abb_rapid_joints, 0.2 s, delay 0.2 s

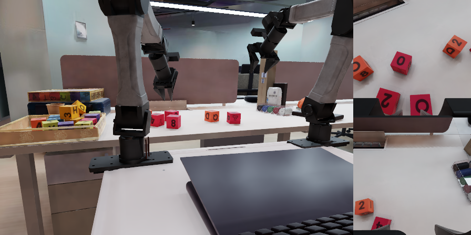R joints -1 73 77 -46 0 0, 335 -310 245, 75 -1 -66, -1 -100 0, 74. L joints -25 83 58 -20 8 7, 335 131 127, 58 -41 -70, -58 -82 0, 29. Camera -504 339 212, 94 -28 -19, -28 -96 0
T_ROB_R: MoveAbsJ [-0.6,72.8,77.2,-45.9,0.3,0.0], vmax, fine, tool0;
T_ROB_R: g_MoveTo 73.6;
T_ROB_L: MoveAbsJ [-24.6,82.8,58.5,-20.4,7.6,7.0], vmax, fine, tool0;
T_ROB_L: g_MoveTo 29.4;

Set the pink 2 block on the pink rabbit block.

T_ROB_L: MoveAbsJ [-14.9,84.9,65.5,-29.1,20.4,21.6], vmax, fine, tool0;
T_ROB_L: g_MoveTo 74.0;
